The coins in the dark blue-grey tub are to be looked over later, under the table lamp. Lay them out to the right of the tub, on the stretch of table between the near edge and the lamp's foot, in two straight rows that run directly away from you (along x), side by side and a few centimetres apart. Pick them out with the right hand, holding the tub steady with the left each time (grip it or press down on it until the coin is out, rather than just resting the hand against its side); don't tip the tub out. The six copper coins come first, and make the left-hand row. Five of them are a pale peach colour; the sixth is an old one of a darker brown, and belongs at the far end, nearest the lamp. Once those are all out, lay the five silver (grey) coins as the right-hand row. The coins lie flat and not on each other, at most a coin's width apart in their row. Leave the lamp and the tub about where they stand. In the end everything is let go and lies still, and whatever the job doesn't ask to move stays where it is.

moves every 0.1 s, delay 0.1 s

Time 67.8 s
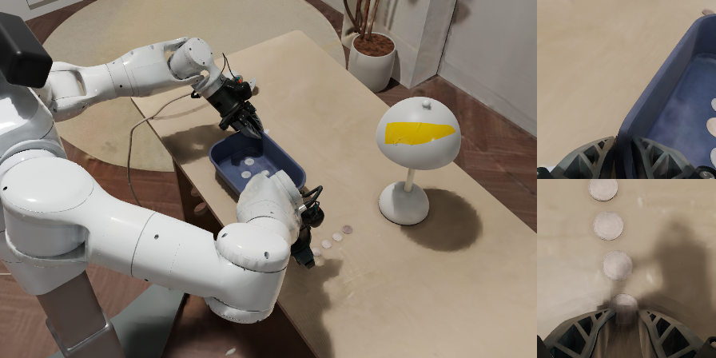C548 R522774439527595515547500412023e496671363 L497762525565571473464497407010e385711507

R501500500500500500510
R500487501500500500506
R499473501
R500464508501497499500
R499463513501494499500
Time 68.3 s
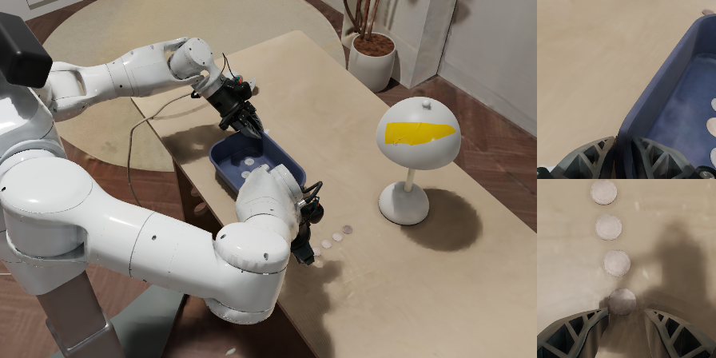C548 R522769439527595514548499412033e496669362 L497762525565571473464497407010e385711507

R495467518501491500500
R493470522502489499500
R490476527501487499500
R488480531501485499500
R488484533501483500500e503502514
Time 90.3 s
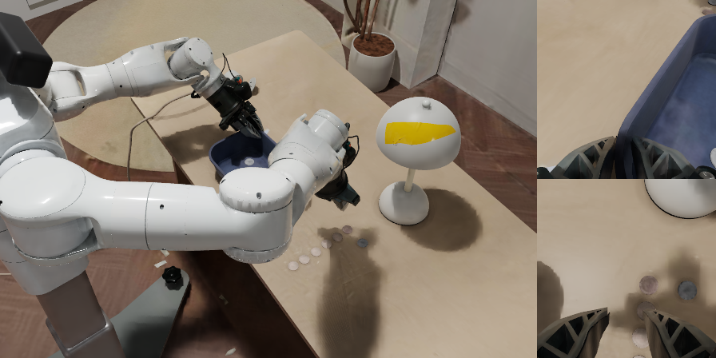C548 R536753464521595522573500432033e498662382 L497762525565571473464497407010e385711507

R471492527501497500500
R470494526
R470495526501498500500
R470495526501497500500
R470496526501497500500
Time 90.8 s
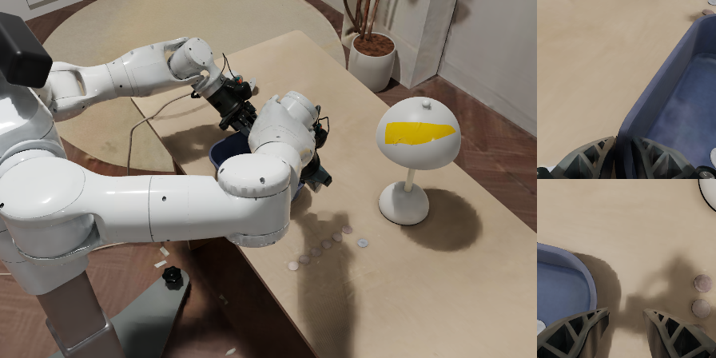C548 R522752476520595523576500434033e498662389 L497762525565571473464497407010e385711507

R470497525
R469499525501498500500
R469500525501497500500
R469501524
R469501524501498500500
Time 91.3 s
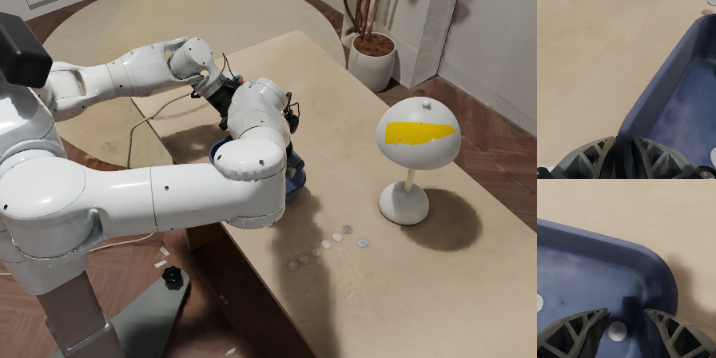C548 R509752486520595523577500436033e496663397 L497762525565571473464497407010e385711507

R470503524501497500500
R471505523
R473509522500498500500e490516520
R473512522e489519520
R482508514
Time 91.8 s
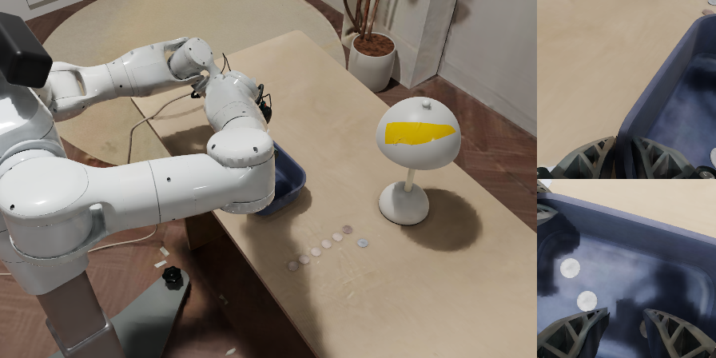C548 R494757497519595524579499439033e492668408 L497762525565571473464497407010e385711507

R488510511
R492513510501500500500
R487515510
R493508505
R497507504
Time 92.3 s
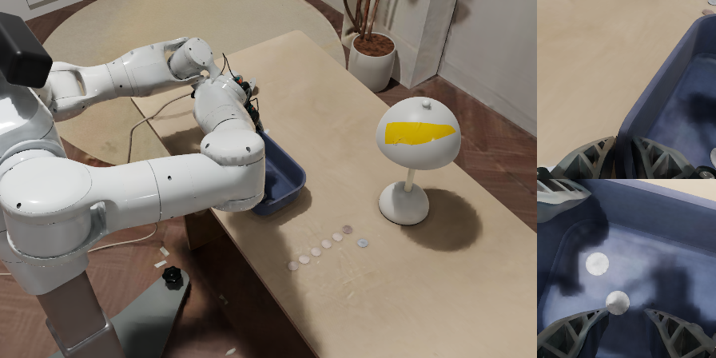C548 R489763501519595525580500440033e488673413 L497762525565571473464497407010e385711507

R499509503
R499510502
R499507501
R499506502
R499506502
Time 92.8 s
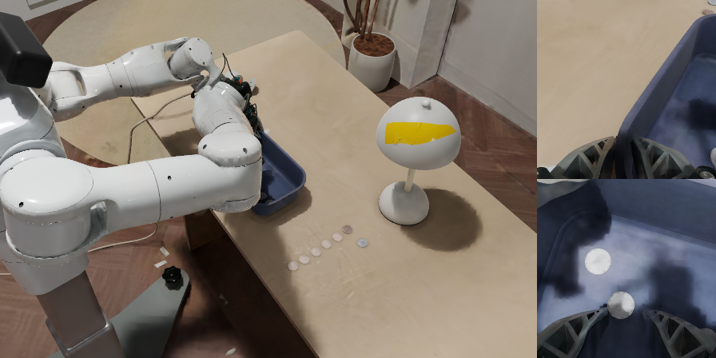C548 R488768502519595525580500440033e487675414 L497762525565571473464497407010e385711507

R499506502
R500505502
R499502502
hold
R500498502
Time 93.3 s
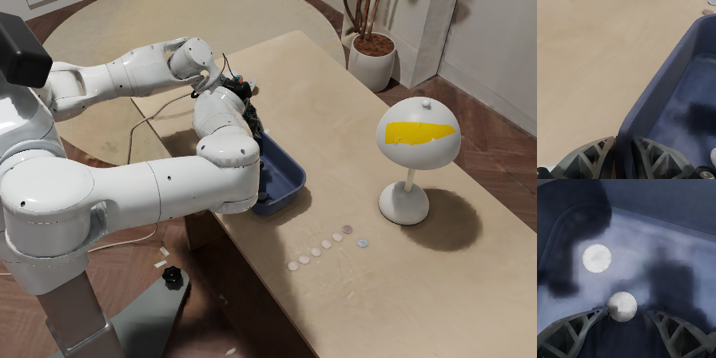C548 R488771502519595525580500440033e486677414 L497762525565571473464497407010e385711507

R500498502
R500498502
R500498501
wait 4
R499503500
R499506499
R499507498
R499506498
R500505499
R500505500
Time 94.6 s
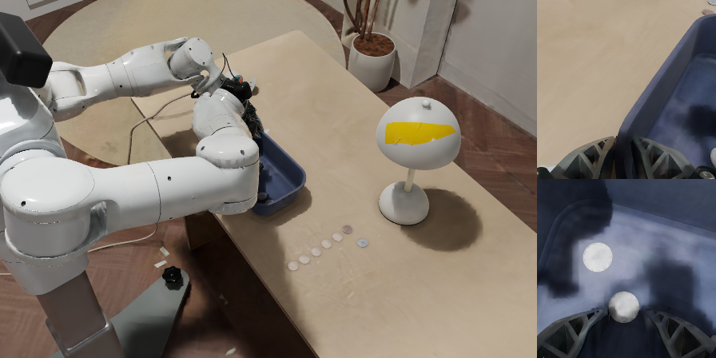C548 R488772502519595525580500440033e486678415 L497762525565571473464497407010e385711507

R500504499
R500504499
R500504499
R500504499
R499504499
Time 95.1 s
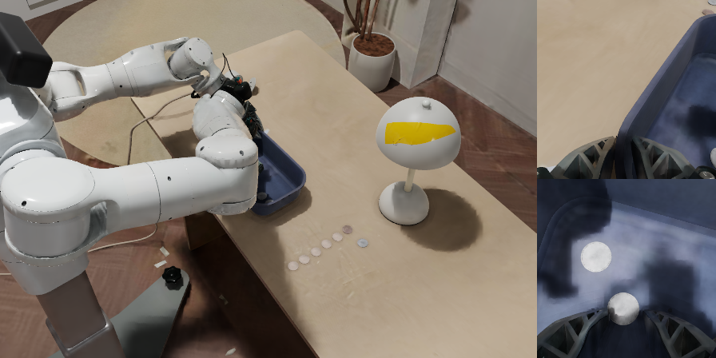C548 R488773502519595525580500440033e486678415 L497762525565571473464497407010e385711507

R499503499
R500500500
hold
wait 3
R500501500500500500483
R500501500500500500483
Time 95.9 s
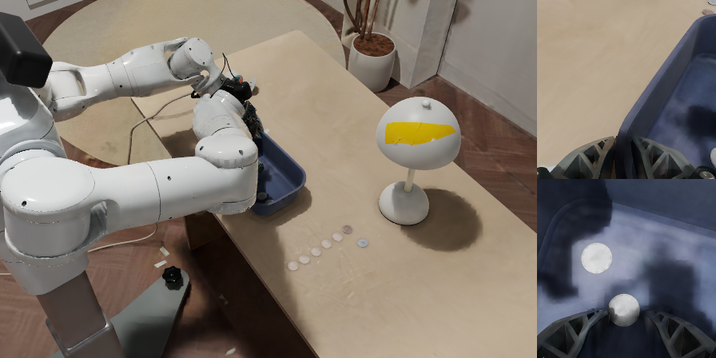C548 R488773502519595525580500440030e486678415 L497762525565571473464497407010e385711507

R500501500500500500490
R500501500500500500494
R500501499500500500494
R500500499500500500494
R500486499500500500504
R501472498
R508463497
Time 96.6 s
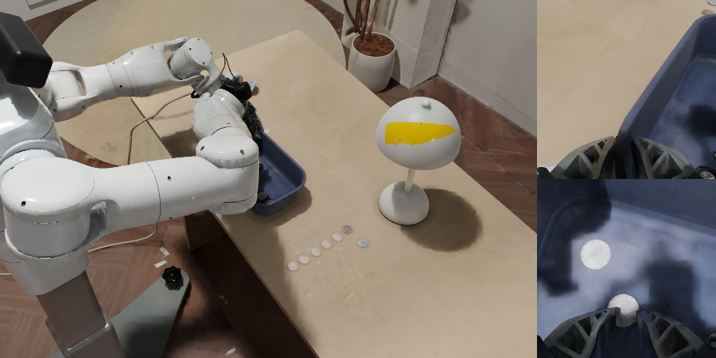C548 R488769501519595524580500440023e487676413 L497762525565571473464497407010e385711507

R512464493
R518470486501501499500
R521474483e513491475
R524480480501502500500e512495473
R524484480
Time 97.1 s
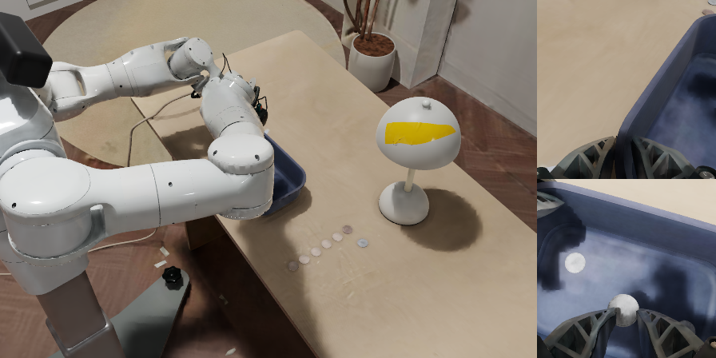C548 R497756494519595525579500438023e493669404 L497762525565571473464497407010e385711507

R525488478500502500500
R526489478
R526491478501502500500
R527493477
R527495476500502500500
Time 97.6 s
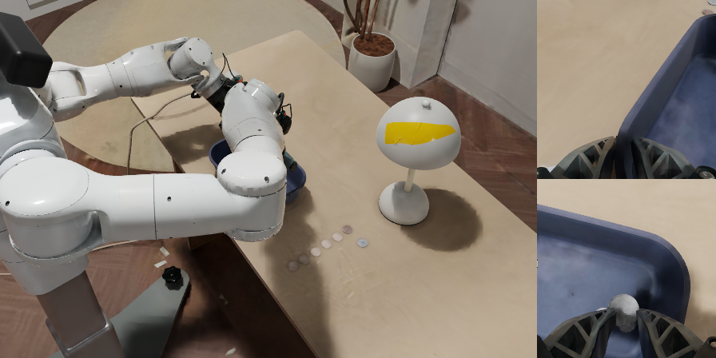C548 R510752482520595525577501436023e497667391 L497762525565571473464497407010e385711507

R527496475e503503476
R527498476500502499500e502504476
R526499477
R525499477500502500500
R527499475
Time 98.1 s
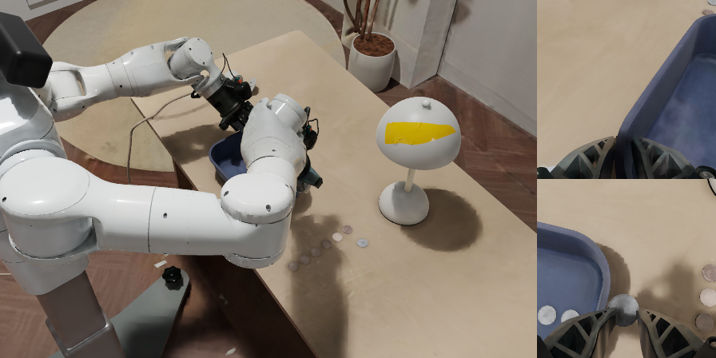C548 R521752471521595524576500435023e498667381 L497762525565571473464497407010e385711507

R528500475500502500500
R529502474
R529504475500503500500
R528506475500503500500
R526509475
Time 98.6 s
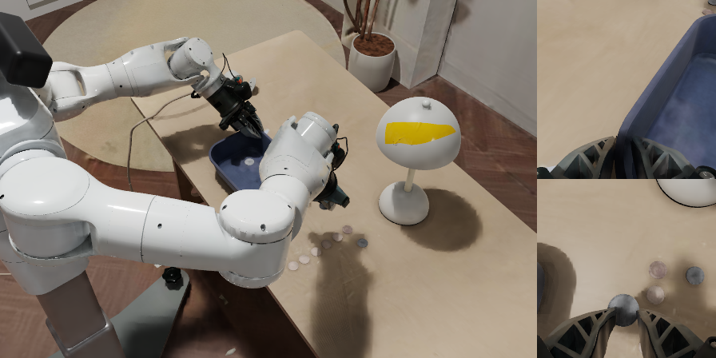C548 R535753459521595523574500432023e498666373 L497762525565571473464497407010e385711507

R526512475500502500500
R525517476
R523520477499503500500
R513513486
R509515491
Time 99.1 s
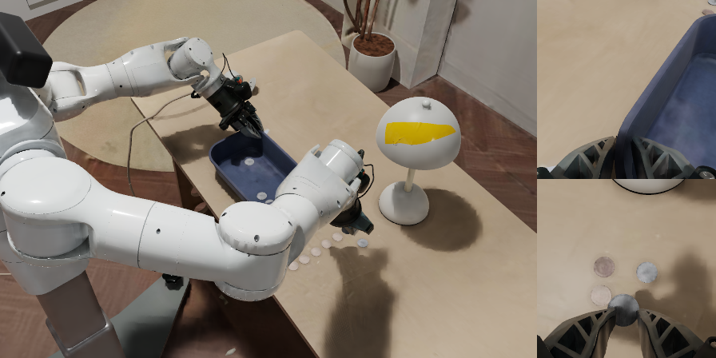C548 R546760448521595522572500430023e497668370 L497762525565571473464497407010e385711507

R508518495e501500506
R508521491e501501506
R506510495
R503508498
R501510500
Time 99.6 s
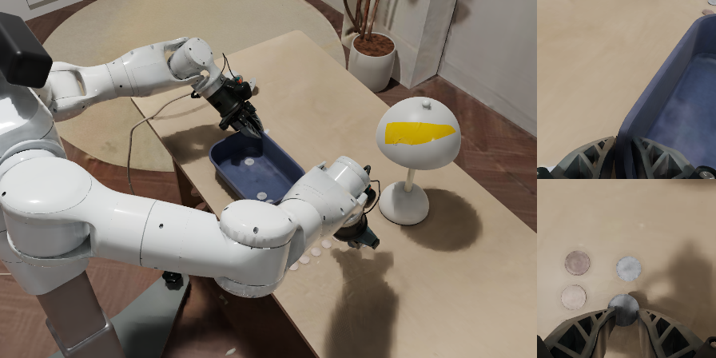C548 R549767445522595522571500430023e497670372 L497762525565571473464497407010e385711507

R500511499
R501509500
R501508500
R501507500
R501507500
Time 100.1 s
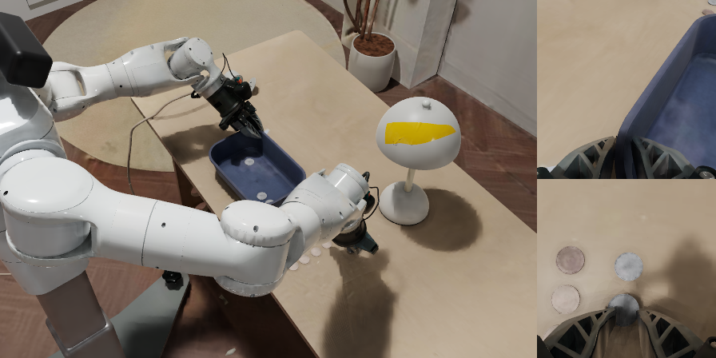C548 R549772445522595522571500430023e497672373 L497762525565571473464497407010e385711507

R501507500
R501504500
hold
hold
hold
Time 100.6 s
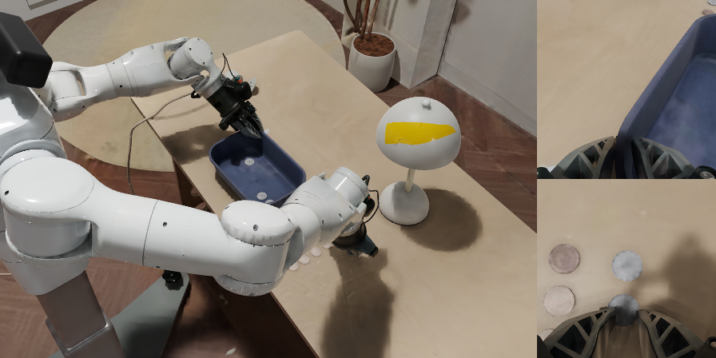C548 R550774445522595522571500430023e497673374 L497762525565571473464497407010e385711507

R500500500500500500514
R500500500500500500511
R499486501500500500507
R499472501
R497463508501499499500
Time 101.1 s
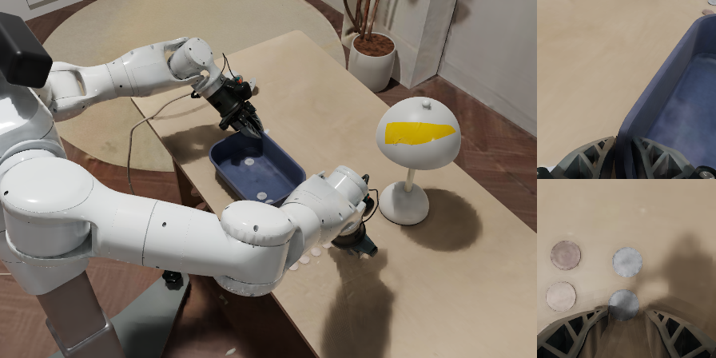C548 R549770444521595521571500430033e497671373 L497762525565571473464497407010e385711507

R493463513502498499500
R486469519502496500500
R484473521501496500500
R481479525500495500500
R479482528501494500500
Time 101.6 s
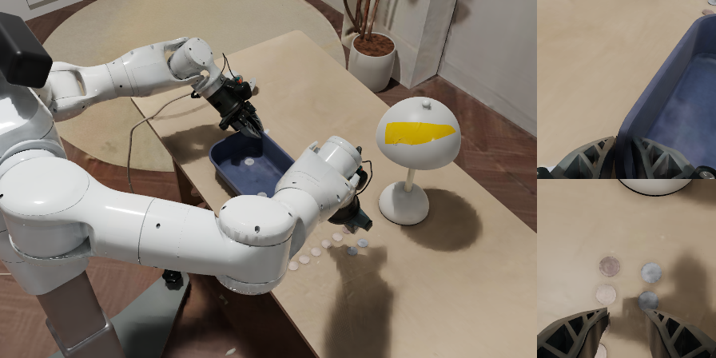C548 R543756452520595522575500434033e498665372 L497762525565571473464497407010e385711507

R477486529501494500500
R477488528501494500500e502489515
R476491529501494500500e501489518
R478493527500494499500
R477495527500494499500
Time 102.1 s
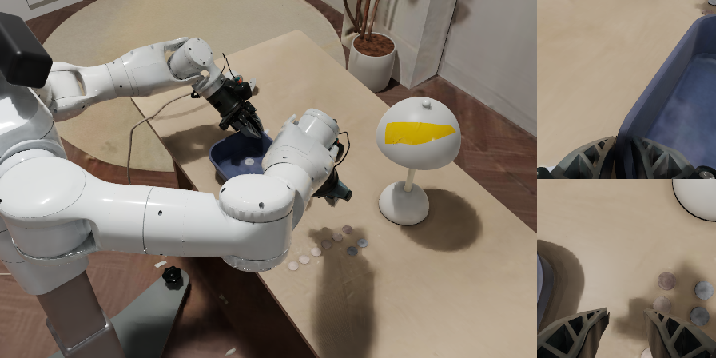C548 R531752466518595525581500441033e498662379 L497762525565571473464497407010e385711507

R476496527500494500500
R476497528500494500500
R476497528500494500500
R477498528501495500500
R477498527501495500500
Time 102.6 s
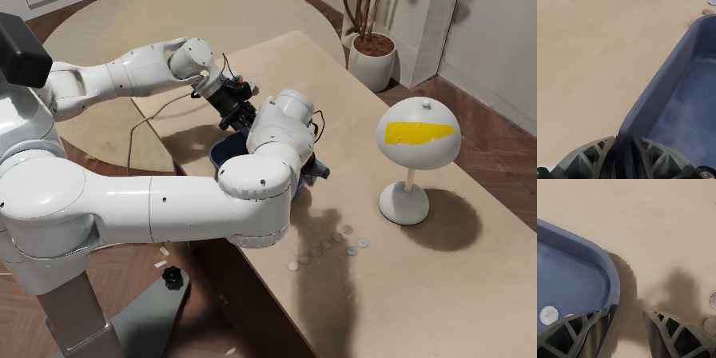C548 R519751479516595527587500450033e498662389 L497762525565571473464497407010e385711507

R477499527500494500500e496496524
R477499528500494500500e495495526
R479500527500495499500
R478501526500495500500
R477503526500495500500
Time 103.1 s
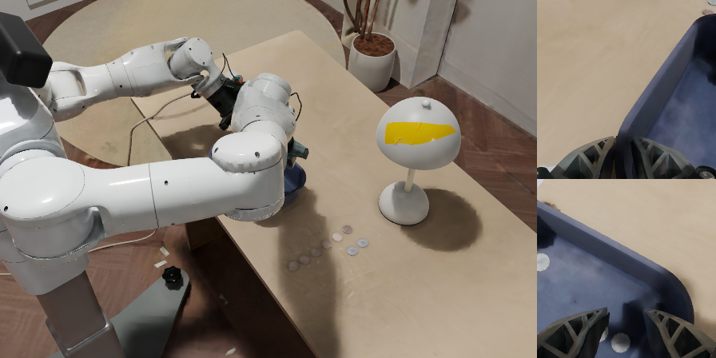C548 R508752493513595528591500459033e495662401 L497762525565571473464497407010e385711507

R477504527500494500500
R477505527500494500500
R478507526500495500500
R478511525501495500500
R479514525501495501500
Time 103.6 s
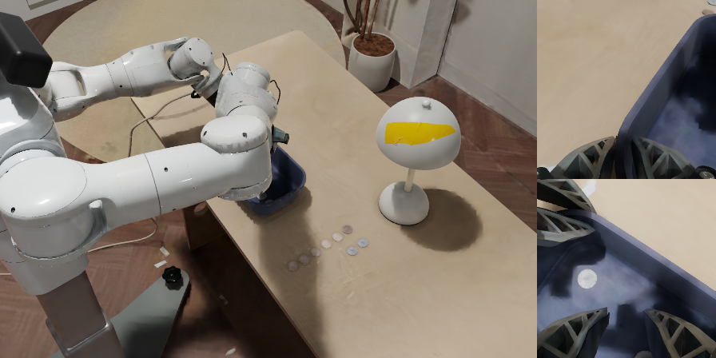C548 R497755504511595529595499467033e490664412 L497762525565571473464497407010e385711507

R488509514e490499517
R492512509499499500500e490499515
R497514509499498498500
R491516510
R496510504
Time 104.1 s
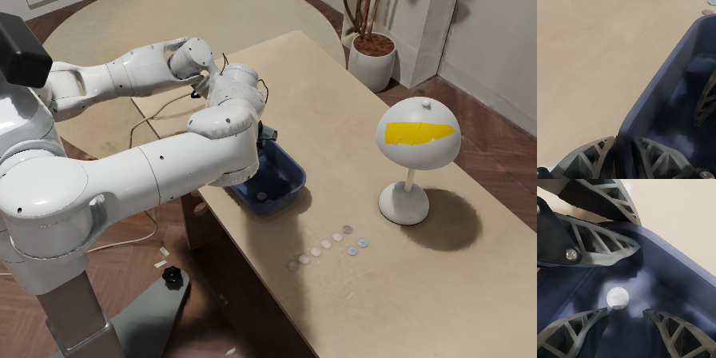C548 R491761512509595530596500472033e485667420 L497762525565571473464497407010e385711507

R499509502
R500510501
R499511500
R499509501
R500508501
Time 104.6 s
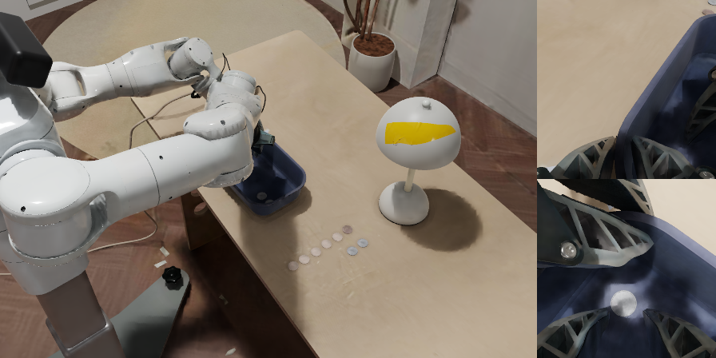C548 R490766513509595530596500472033e482670423 L497762525565571473464497407010e385711507

R499508501e496498505
R500508500e497498505
R502506500
R502502500
hold
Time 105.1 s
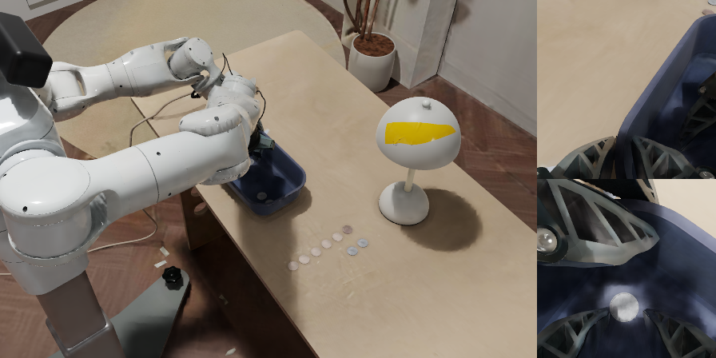C548 R490770513509595530596500472033e481671424 L497762525565571473464497407010e385711507

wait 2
R500503500
R500506499
R500507498
R500505499
R500503500
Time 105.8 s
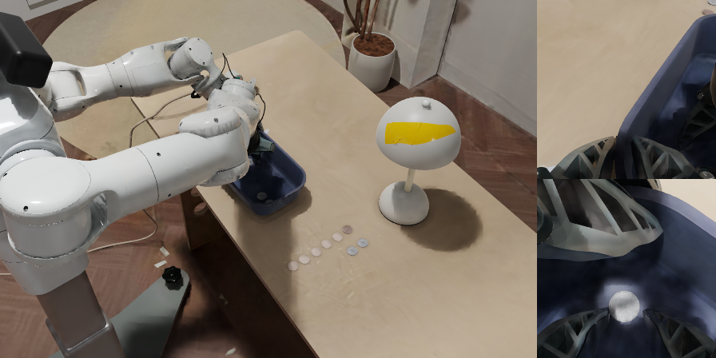C548 R490772513509595530596500472033e480672425 L497762525565571473464497407010e385711507

R500503500
R501502500
R500502500
R500502500
R500503499
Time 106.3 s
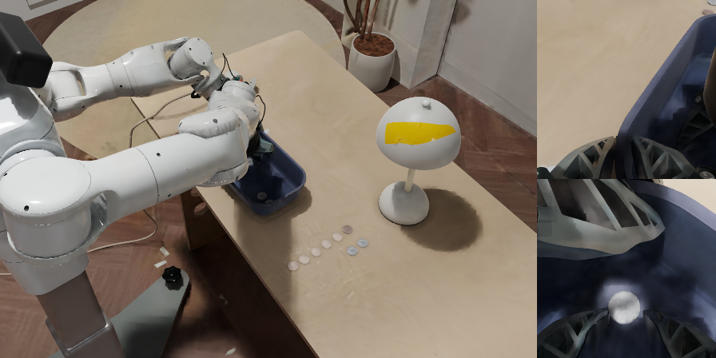C548 R490773513509595530596500472033e480673425 L497762525565571473464497407010e385711507

R500500500
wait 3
R500500500500500500483
R500501500500500500483
R500501500500500500490
R500500500500500500494
